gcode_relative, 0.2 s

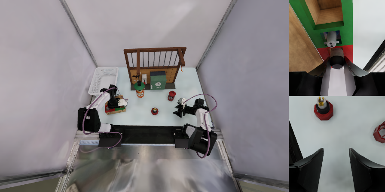R 179 -227 115, 39 82 -43, 90 -43 0, 50. L 219 314 89, 2 0 -100, -100 -5 -2, 25. Camera -180 7 961, 50 2 -86, 1 -100 -2

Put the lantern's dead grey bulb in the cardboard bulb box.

T1 G91 G1 X0.0 Y0.0 Z0.0 A0.0 B0.0 C0.0 S49.7
T2 G91 G1 X0.4 Y-0.3 Z-6.0 A0.0 B0.0 C0.0 S0.0
